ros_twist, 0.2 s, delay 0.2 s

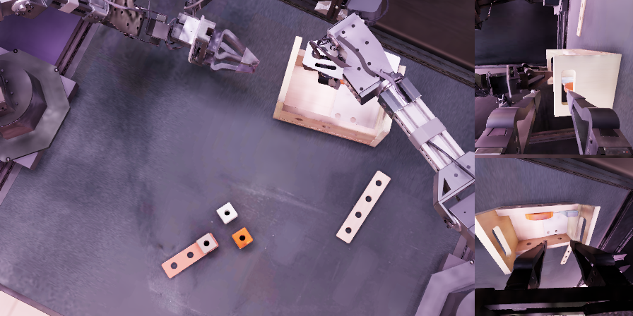R 274 -95 135, 4 -22 -97, 15 -96 22, 46. L 233 83 137, 15 -98 -13, -1 13 -99, 35. Camera -109 -52 1212, 16 8 -98, 43 -91 0

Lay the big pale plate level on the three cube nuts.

right_twist: {linear: {x: -0.002, y: -0.006, z: -0.061}, angular: {x: -0.02, y: 0.03, z: 0.01}}
right_gripper: {position: 0.047}
left_twist: {linear: {x: 0.013, y: -0.046, z: -0.007}, angular: {x: 0.00, y: 0.00, z: 0.01}}
left_gripper: {position: 0.034}
